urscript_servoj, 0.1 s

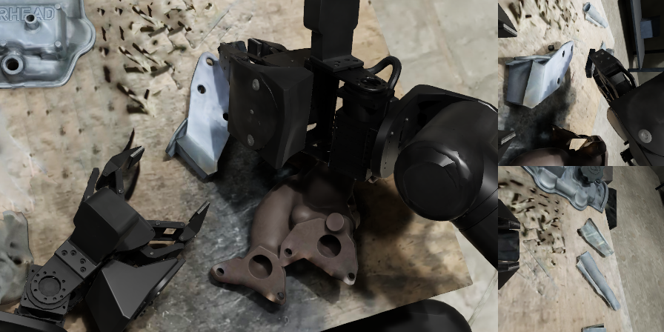R joints -11 -8 43 -86 -49 32 -24, 457 85 77, 61 46 -65, 31 -89 -34, 32. L joints 33 21 -5 -95 3 -9 -30, 315 164 44, 68 -62 -39, -67 -74 -1, 91. Camera 151 180 851, 21 -13 -97, -3 -99 12
servoj([-0.1850, -0.1390, 0.7442, -1.5057, -0.8629, 0.5608, -0.4259]) # right
rq_move(176) # right
servoj([0.5846, 0.3666, -0.0829, -1.6662, 0.0530, -0.1518, -0.5313]) # left
rq_move(33) # left

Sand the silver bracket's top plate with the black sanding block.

servoj([-0.2184, -0.1350, 0.7865, -1.4668, -0.8952, 0.5167, -0.4315]) # right
rq_move(255) # right
rq_move(31) # left
